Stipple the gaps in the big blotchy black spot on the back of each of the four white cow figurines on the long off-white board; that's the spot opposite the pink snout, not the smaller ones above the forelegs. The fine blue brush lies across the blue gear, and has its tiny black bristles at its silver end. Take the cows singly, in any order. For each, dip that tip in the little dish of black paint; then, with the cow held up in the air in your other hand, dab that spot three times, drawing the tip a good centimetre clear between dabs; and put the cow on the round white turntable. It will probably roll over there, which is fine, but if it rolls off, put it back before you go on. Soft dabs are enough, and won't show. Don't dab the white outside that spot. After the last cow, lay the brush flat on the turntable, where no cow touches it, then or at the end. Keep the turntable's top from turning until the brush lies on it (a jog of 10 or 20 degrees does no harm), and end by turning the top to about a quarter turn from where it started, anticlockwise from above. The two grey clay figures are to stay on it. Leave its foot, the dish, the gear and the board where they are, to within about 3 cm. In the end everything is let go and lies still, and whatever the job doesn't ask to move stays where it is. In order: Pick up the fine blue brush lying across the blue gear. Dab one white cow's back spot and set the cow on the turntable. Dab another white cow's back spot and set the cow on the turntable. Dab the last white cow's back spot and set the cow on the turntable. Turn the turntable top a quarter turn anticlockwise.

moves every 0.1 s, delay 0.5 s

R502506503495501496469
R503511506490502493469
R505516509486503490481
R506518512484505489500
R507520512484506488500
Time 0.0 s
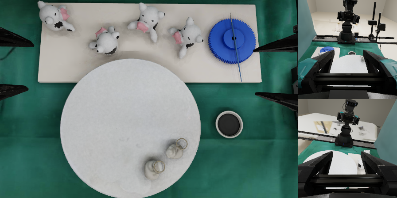C578 R544590280400497498499488599056 L461590282600497501500488401056

R507519512485507487500
R506519512485508487500
R506518512485509488500
R505514512485510489500
R505512511484511489500
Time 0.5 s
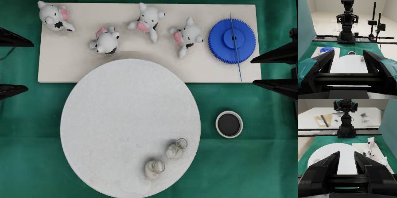C578 R545596283401510501502507600026 L461590282600497501500488401056

R505512511485512489500
R504512511488512489500
R504512512490513489500
R503512511491513489500
R503512510493513489500
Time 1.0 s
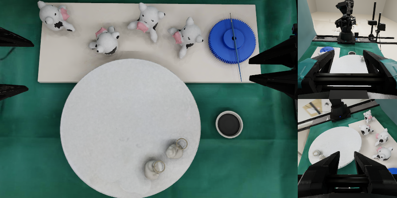C578 R548607288406533508518530594026 L461590282600497501500488401056

R504513510493514488500
R504513511495514488500
R504513511495515488500
R503513511497516489500
R503512511498517489500
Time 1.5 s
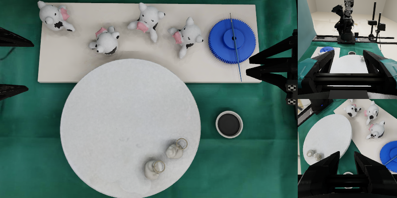C578 R550615293417553517544544578026 L461590282600497501500488401056

R504513511500517489500
R504513512502517489500
R503513512505517490500
R503513512507517490500
R503512512510517490500
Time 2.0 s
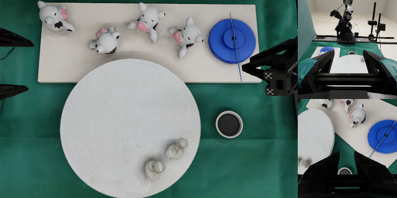C578 R552625297436571528571541557026 L461590282600497501500488401056

R503512512511516491500
R503511512514515492500
R503510512515513493500
R501504508512508495500
R500503507512505496500
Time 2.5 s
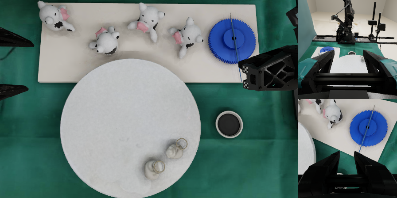C578 R555634302461580545591526534026 L461590282600497501500488401056

R499502507512505497500
R499502507512505497500
R500501506510504498500
R499500505510503499500
R499500505510502499500
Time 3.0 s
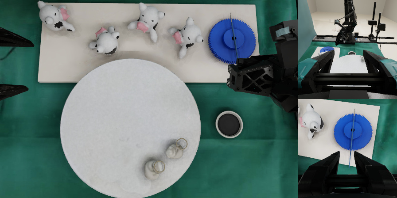C578 R557641306482575564598510516026 L461590282600497501500488401056

R499500506511503499500
R500499506510503499500
R499497504507501500500
R498495502504499501500
R498494501
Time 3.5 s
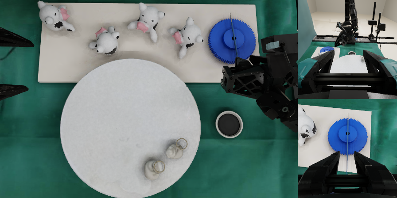C578 R558645308492565576600502509026 L461590282600497501500488401056

R499494501
R499494501
R499494501
R499495501
R499496501
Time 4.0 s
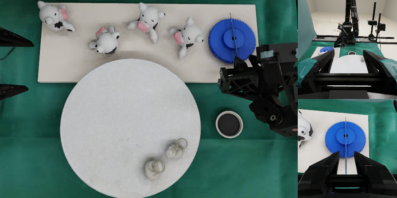C578 R558647309495560580600500507026 L461590282600497501500488401056

R499497500
hold
hold
hold
hold
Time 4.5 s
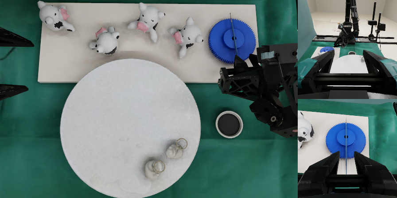C578 R558646309494558581600500507026 L461590282600497501500488401056

R500507506
R499512511
R501516514
R503516514500500497500
R503514511500500497500
R504512508500500497500
R505511507
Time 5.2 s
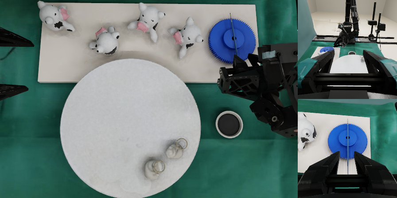C578 R557646309492558581600503508026 L461590282600497501500488401056

R505512507
R505512507
R505512507
R505509505
R506506504
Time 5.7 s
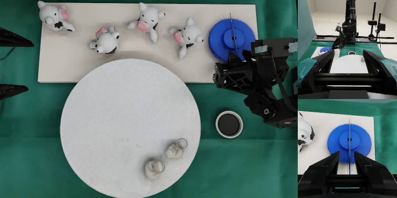C578 R556650313491559581600503509026 L461590282600497501500488401056

R506505503
R506505503
R506504503
R506504503
R505503503
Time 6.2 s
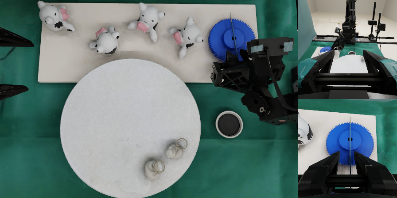C578 R555653315491559581600502509026 L461590282600497501500488401056

R503502501
R502501501
hold
hold
R500500500500500500474
R500500500500500500474
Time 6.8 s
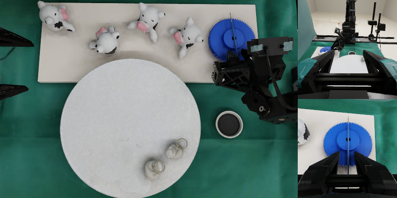C578 R557654315493559581600501508026 L461590282600497501500488401056

R500500500500500500486
hold
hold
hold
R500487499499500499498 L505506505504498505500
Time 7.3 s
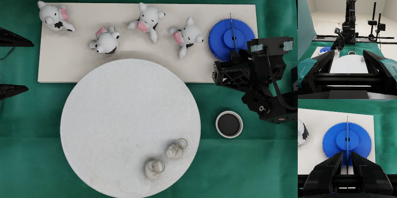C578 R557654315493559581600500508008 L461590282600497501500488401056

R500474498498500498498 L509511510508496509500
R499468492494499496498 L513514516512495513500
R498468486490498494498 L514513520513494514500
R496474482487497493498 L514514522514494516500
R495478481485496493498 L513515523514495516500
R495483479485495493498 L511515523514496517500
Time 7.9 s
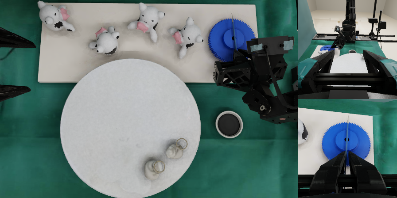C578 R558652315494559580600498509002 L462592282600502501501490400056

R495485478485495494498 L509515525513496517500
R495488477484494495498 L507515525513497518500
R494489475484493496498 L505515526512498518500
R494490474484493497498 L503514527511499518500
R493490474484493497498 L502515527510499518500
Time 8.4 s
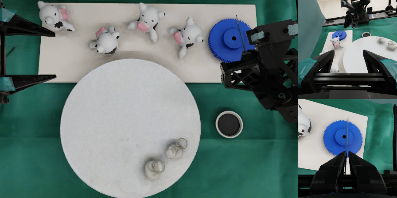C578 R558642310500571570597485516002 L467602291596526511508512401056

R493491474484493497498 L500515526508500518500
R493491474484493497498 L498514526508501519500
R494490474484492497498 L495515527506501519500
R493490474483492498498 L494514527506501519500
R493490474483493498498 L492513527504502519500
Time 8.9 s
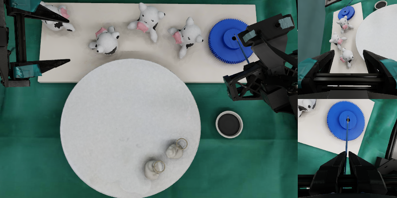C578 R559640300503585552592478531002 L468613302583551520503533406056

R493490473484493497498 L490513527504503520500
R493489473484493497498 L487513527502504520500
R493490473484492497498 L486513525501505520500
R494491473483492497498 L484512525499505519500
R493491473483492496498 L483510524498505519500
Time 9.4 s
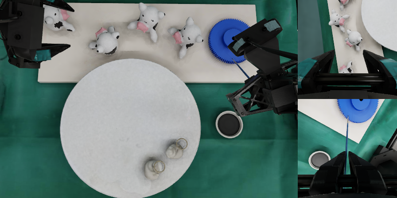C578 R560639289507595531585478547002 L465623313563574524487541410056

R493492473484493496498 L481509523496506519500
R493492474485493496498 L480508521496506518500
R493493482489495499498 L486503514497504511500
R493493484490496499498 L488500512497503509500
R493493484490496499498 L488499511496504508500
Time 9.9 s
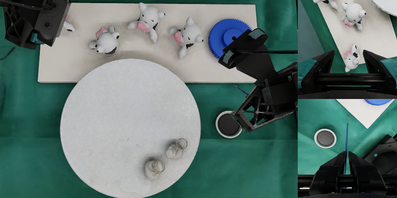C578 R560636279514599510576483562002 L458632323537591521466534412056

R493493483490496499498 L487500511496504508500
R492493487492497500498 L490498510497502506500
R493494488493497501498 L493496508497502504500
R493494490494497501498 L494496507497502503500
R492494490494497501498 L494496506497502503500
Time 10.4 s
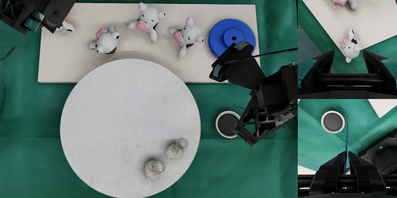C578 R560635271522597494569489571002 L450638330515598512451518414056

R492494491495498501498 L494495506498502503500
R492494491495498501498 L495495506498502502500
R493494491495498501498 L494495506498501502500
R492494493496499502498 L496494505
R493495495497499503498 L499493503
